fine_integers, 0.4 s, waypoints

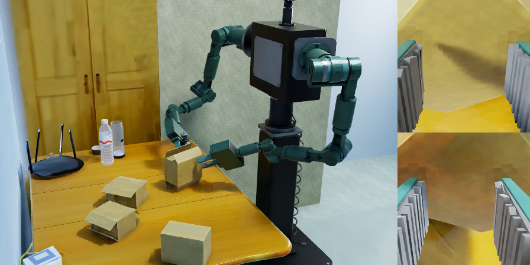R 366 -138 116, 15 88 -46, 62 28 74, 31. L 311 -15 118, 73 -56 -39, -61 -28 -74, 36. Camera 946 1674 915, -32 -88 -34, -94 34 0
36616,-13814,11587,-9324,-23278,-14929,3120,31132,-1509,11839,-17544,17827,-16329,3631

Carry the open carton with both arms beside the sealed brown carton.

36278,-12839,11993,-9329,-23270,-14993,3008,31722,-2214,12071,-17504,17849,-16320,3459
